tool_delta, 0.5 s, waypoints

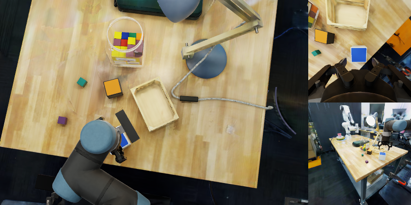R -126 1014 25, 0 100 -1, 51 -1 -86, 85. Camera 1140, 0 99 14, 100 0 0

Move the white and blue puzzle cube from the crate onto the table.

R505497496501501500501
